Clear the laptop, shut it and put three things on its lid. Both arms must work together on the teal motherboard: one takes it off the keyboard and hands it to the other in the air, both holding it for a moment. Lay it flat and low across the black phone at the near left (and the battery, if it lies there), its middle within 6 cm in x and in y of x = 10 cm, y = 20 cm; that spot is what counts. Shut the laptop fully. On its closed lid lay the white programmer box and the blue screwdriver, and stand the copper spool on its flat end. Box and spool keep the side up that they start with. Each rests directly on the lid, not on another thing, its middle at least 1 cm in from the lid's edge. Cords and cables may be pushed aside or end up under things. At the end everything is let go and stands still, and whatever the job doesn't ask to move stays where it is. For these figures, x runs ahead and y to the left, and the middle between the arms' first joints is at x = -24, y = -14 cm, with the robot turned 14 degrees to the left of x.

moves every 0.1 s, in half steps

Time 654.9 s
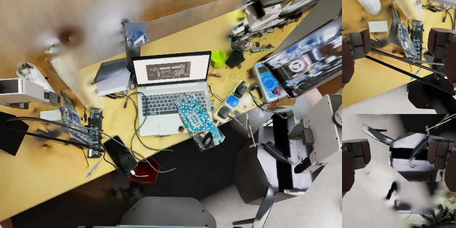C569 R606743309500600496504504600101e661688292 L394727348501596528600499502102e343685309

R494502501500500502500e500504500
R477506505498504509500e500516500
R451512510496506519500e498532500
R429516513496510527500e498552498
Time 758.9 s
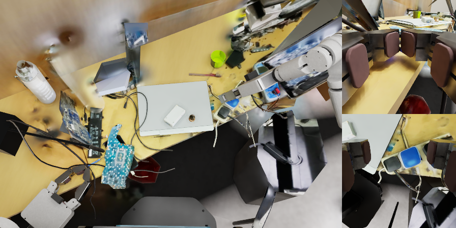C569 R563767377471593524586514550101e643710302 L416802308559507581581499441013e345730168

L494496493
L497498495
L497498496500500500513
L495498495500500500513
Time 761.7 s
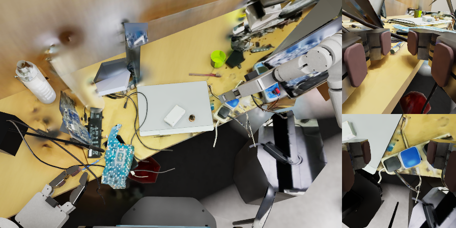C569 R563767377471593524586514550101e643710302 L411802305558508581581499442038e343727167

hold
hold
hold
hold
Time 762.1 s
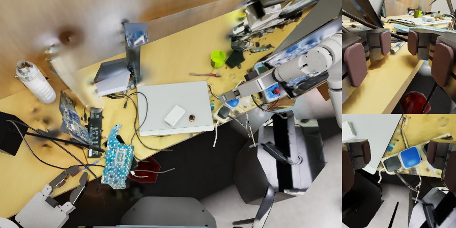C569 R563767377471593524586514550101e643710302 L411802305558508581581499442039e343727167

hold
hold
hold
hold
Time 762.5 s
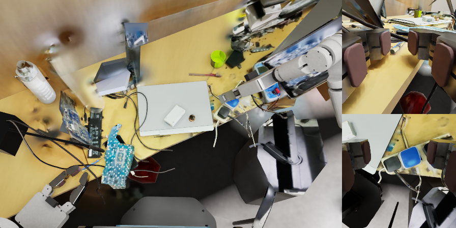C569 R563767377471593524586514550101e643710302 L411802305558508581581499442039e343727167

hold
hold
hold
hold
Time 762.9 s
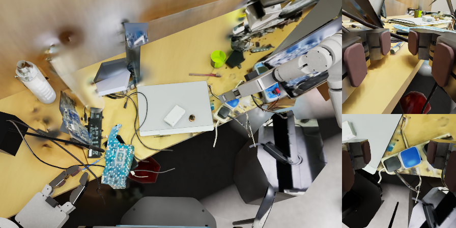C569 R563767377471593524586514550101e643710302 L411802305558508581581499442040e343727167

hold
hold
hold
hold
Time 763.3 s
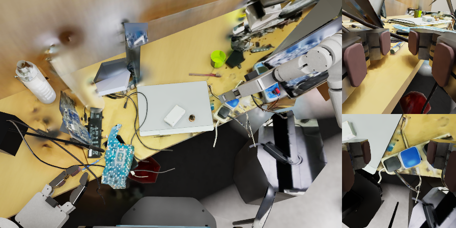C569 R563767377471593524586514550101e643710302 L411802305558508581581499442040e343727167

hold
hold
hold
hold
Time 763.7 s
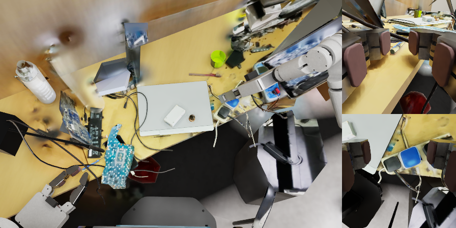C569 R563767377471593524586514550101e643710302 L411802305558508581581499442040e343727167

hold
hold
hold
hold
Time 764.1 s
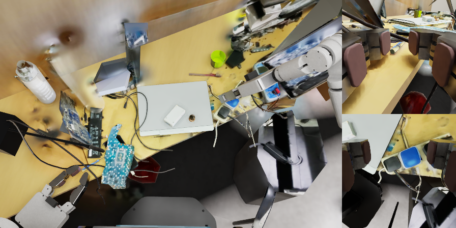C569 R563767377471593524586514550101e643710302 L411802305558508581581499442039e343727167

hold
hold
hold
hold
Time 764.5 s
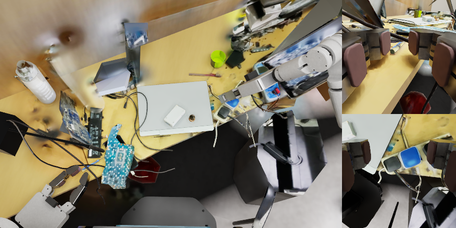C569 R563767377471593524586514550101e643710302 L411802305558508581581499442039e343727167

hold
hold
hold
hold
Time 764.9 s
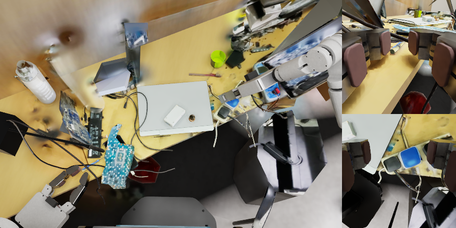C569 R563767377471593524586514550101e643710302 L411802305558508581581499442038e343727167

hold
hold
hold
hold
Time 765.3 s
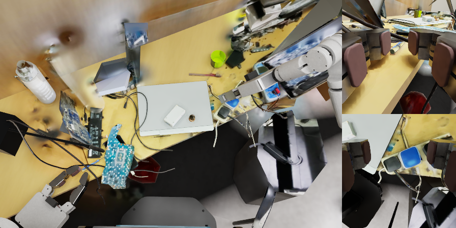C569 R563767377471593524586514550101e643710302 L411802305558508581581499442038e343727167

hold
hold
hold
hold
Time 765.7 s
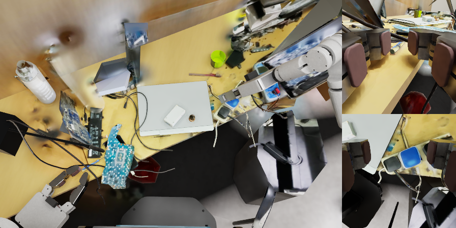C569 R563767377471593524586514550101e643710302 L411802305558508581581499442038e343727167

hold
hold
hold
hold
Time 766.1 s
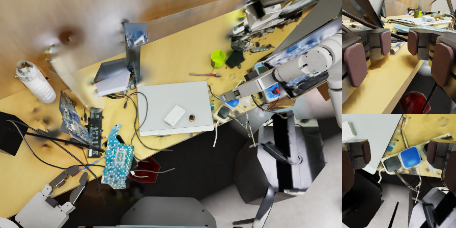C569 R563767377471593524586514550101e643710302 L411802305558508581581499442038e343727167

hold
hold
hold
hold
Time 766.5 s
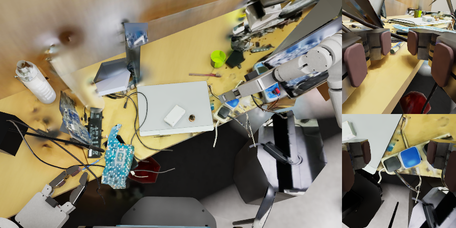C569 R563767377471593524586514550101e643710302 L411802305558508581581499442038e343727167

hold
hold
hold
hold
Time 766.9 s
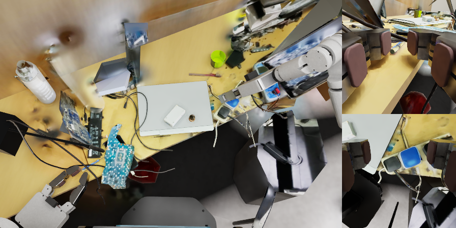C569 R563767377471593524586514550101e643710302 L411802305558508581581499442038e343727167

hold
hold
hold
hold
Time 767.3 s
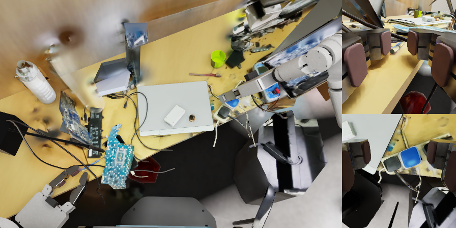C569 R563767377471593524586514550101e643710302 L411802305558508581581499442038e343727167

hold
hold
hold
hold
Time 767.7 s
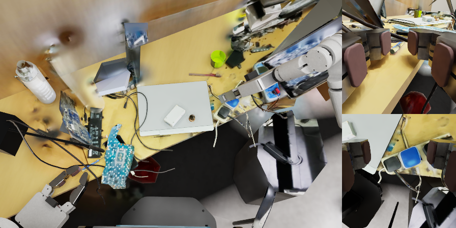C569 R563767377471593524586514550101e643710302 L411802305558508581581499442039e343727167

hold
hold
hold
hold
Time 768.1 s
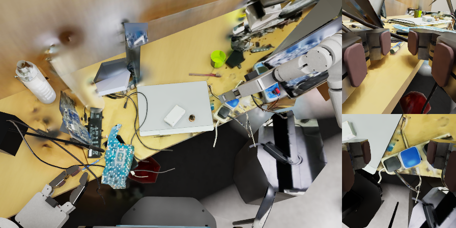C569 R563767377471593524586514550101e643710302 L411802305558508581581499442039e343727167

hold
hold
hold
hold
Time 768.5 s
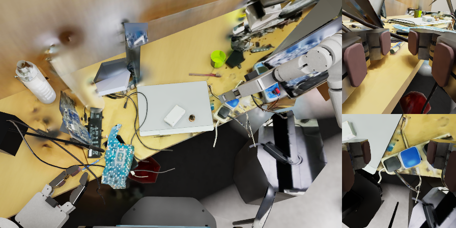C569 R563767377471593524586514550101e643710302 L411802305558508581581499442040e343727167

hold
hold
hold
hold
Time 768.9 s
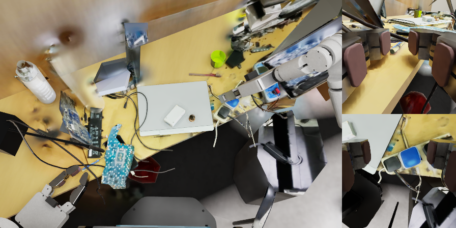C569 R563767377471593524586514550101e643710302 L411802305558508581581499442040e343727167

hold
hold
hold
hold
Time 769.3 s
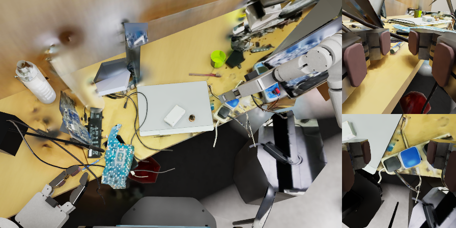C569 R563767377471593524586514550101e643710302 L411802305558508581581499442040e343727167

hold
hold
hold
hold
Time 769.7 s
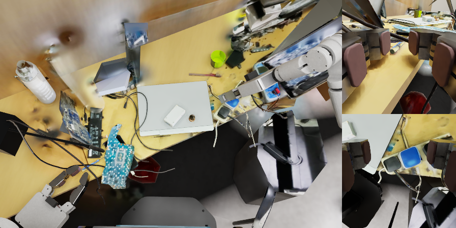C569 R563767377471593524586514550101e643710302 L411802305558508581581499442039e343727167

hold
hold
hold
hold
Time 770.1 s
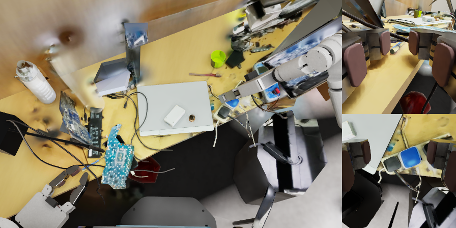C569 R563767377471593524586514550101e643710302 L411802305558508581581499442039e343727167

hold
hold
hold
hold
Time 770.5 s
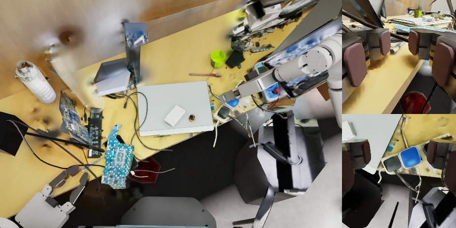C569 R563767377471593524586514550101e643710302 L411802305558508581581499442039e343727167

hold
hold
hold
hold
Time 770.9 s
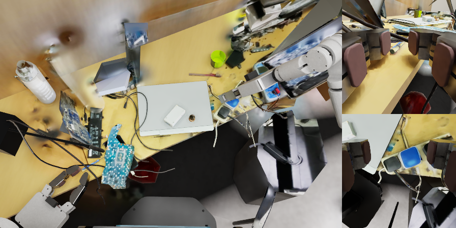C569 R563767377471593524586514550101e643710302 L411802305558508581581499442038e343727167

hold
hold
hold
hold
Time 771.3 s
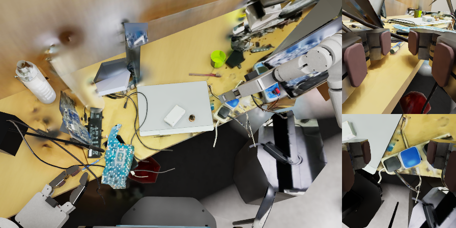C569 R563767377471593524586514550101e643710302 L411802305558508581581499442038e343727167

hold
hold
L496500503
L495500503
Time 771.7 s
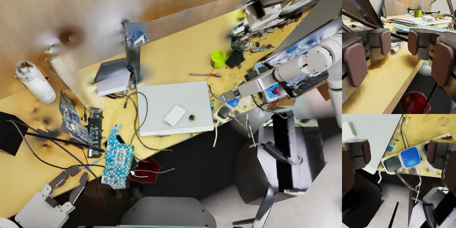C569 R563767377471593524586514550101e643710302 L411802305558508581581499441038e343727167

L495500503
L495502503500500500505
hold
L498502502
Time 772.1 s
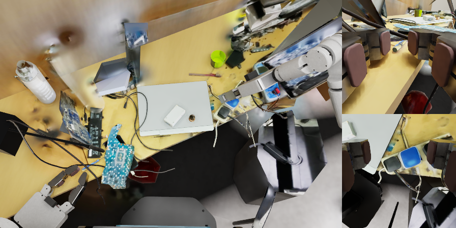C569 R563767377471593524586514550101e643710302 L410802306558508581581500441040e343727167

hold
L498502502
L498504502
hold
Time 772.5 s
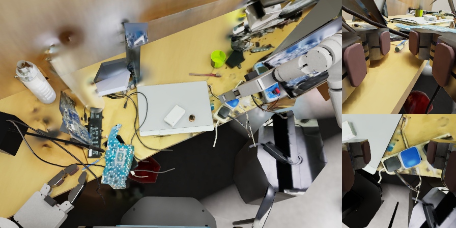C569 R563767377471593524586514550101e643710302 L409803307558508581581500442041e343728168

L500502500
L500504500
L500506500
L500504500
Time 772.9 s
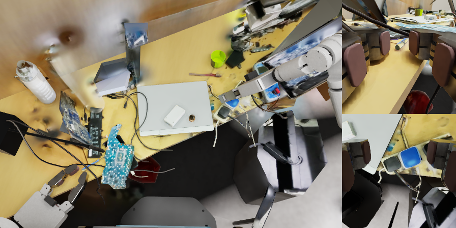C569 R563767377471593524586514550101e643710302 L409804306558508581581500442041e343728168

L498504500
hold
hold
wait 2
L503502504
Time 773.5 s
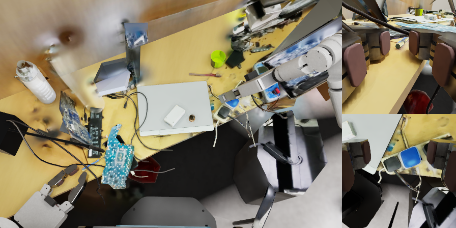C569 R563767377471593524586514550101e643710302 L409804307558508581581500441041e343729168

L506502507
L506502509
L505500505
L505500505500500500496
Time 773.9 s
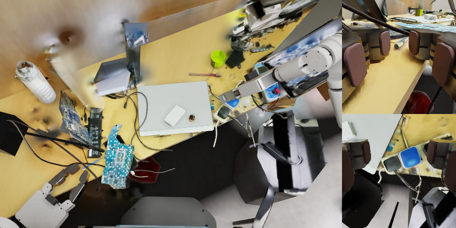C569 R563767377471593524586514550101e643710302 L410804308558508581581500442037e343730169

L505500505
L505502503
L505502503
L505500503
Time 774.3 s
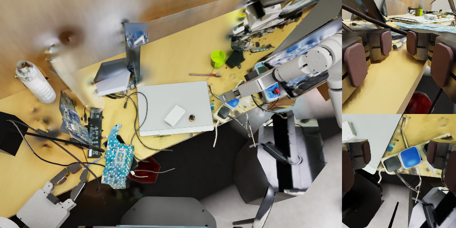C569 R563767377471593524586514550101e643710302 L411804309558508581581500441035e344730169

L505500503
L503502504
L503500504
L503500504500500500496
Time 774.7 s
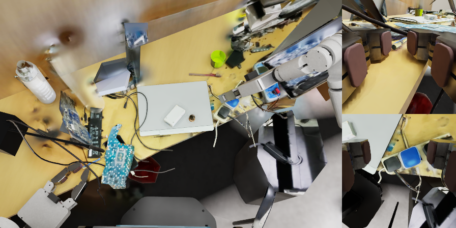C569 R563767377471593524586514550101e643710302 L412804309558508581581500441030e344731169

L505500503
L504502501
L504502501
L503500504
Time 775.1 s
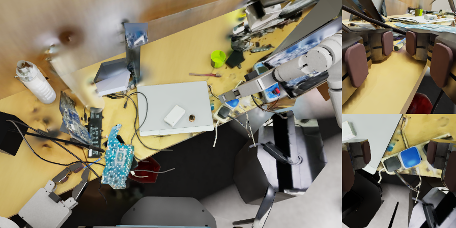C569 R563767377471593524586514550101e643710302 L413804310558508581581500441030e344731169

L503500504
L505500503
L504500501
hold
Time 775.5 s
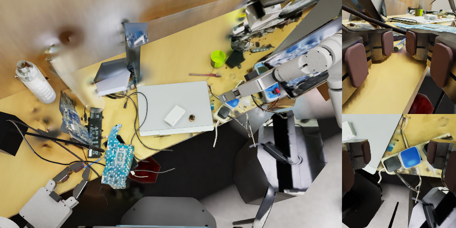C569 R563767377471593524586514550101e643710302 L413804311558508581581500441029e344732170

hold
hold
hold
hold
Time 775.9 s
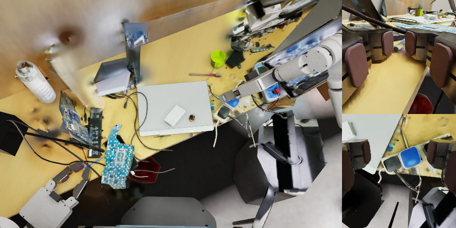C569 R563767377471593524586514550101e643710302 L413804311558508581581500441029e344732170

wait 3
L500502502
L503502504
L500500500
L500500500
L497512496
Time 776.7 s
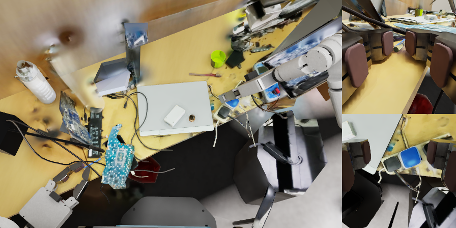C569 R563767377471593524586514550101e643710302 L413804310558508581581500441029e344731169

L494502493
L497500496
hold
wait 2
L498498500498500502500
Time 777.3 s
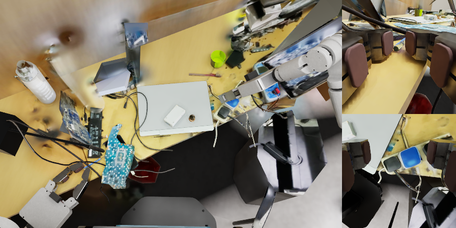C569 R563767377471593524586514550101e643710302 L413804310558508581581500441029e344731169

L498496500495500503500
L500496500493500504500
L502496500493500506500
L502500500493500506500
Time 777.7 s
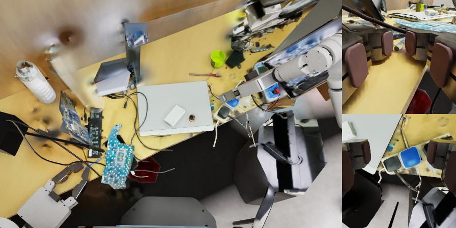C569 R563767377471593524586514550101e643710302 L413804310558514580581500442029e341726168

L504500501493500506500
L505500503
L505498503
L503498504
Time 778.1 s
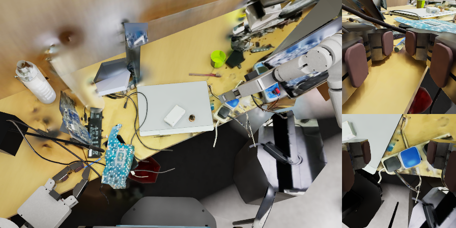C569 R563767377471593524586514550101e643710302 L413804311557517580581500442029e339724168

L503500504
L503500505
L505500505
hold
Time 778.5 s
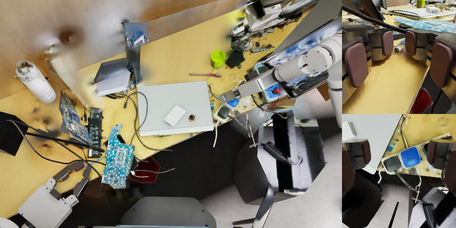C569 R563767377471593524586514550101e643710302 L414804311557517580581500442029e339724169

hold
L503500504
L503502504
hold
